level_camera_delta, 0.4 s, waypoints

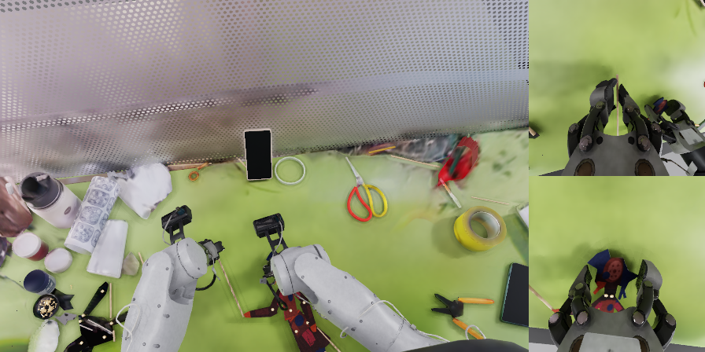R 45 994 246, -11 95 28, 94 1 33, 82. L -125 960 271, 16 91 39, 87 -32 38, 3. Camera 1009, 0 90 44, 100 0 0

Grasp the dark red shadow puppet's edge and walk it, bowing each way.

R500506500500499499463 L500512496499499500497
